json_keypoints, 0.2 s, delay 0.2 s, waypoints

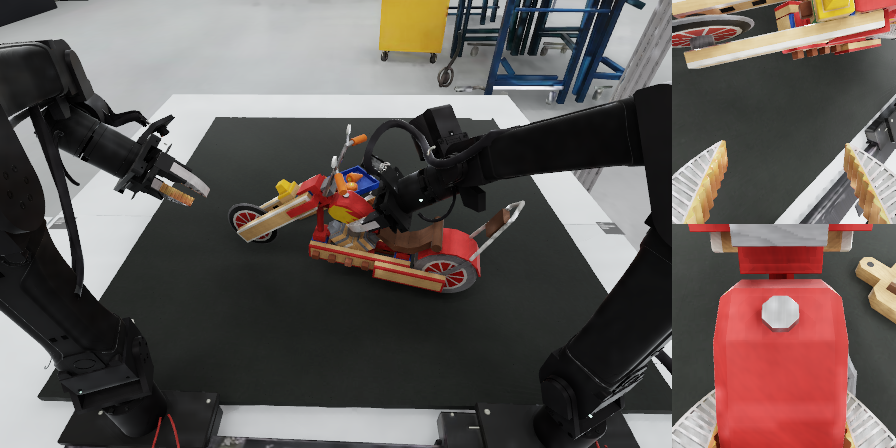R 300 -19 157, 20 76 -62, 98 -21 5, 42. L 252 250 236, 16 -69 -71, -38 -70 60, 60. Camera -195 -3 566, 75 4 -66, 4 -100 -1
{"right": {"points": [276.2, -110.5, 231.2, 269.7, -12.6, 155.5, 330.1, -25.5, 158.8]}, "left": {"points": [233.6, 332.8, 320.4, 237.4, 221.9, 259.7, 267.3, 277.9, 211.6]}}

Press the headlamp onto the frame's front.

{"right": {"points": [281.6, -99.7, 215.7, 285.7, -8.8, 136.9, 305.9, -12.2, 136.7]}, "left": {"points": [233.2, 332.9, 319.2, 237.1, 221.7, 259.0, 266.4, 277.7, 210.4]}}
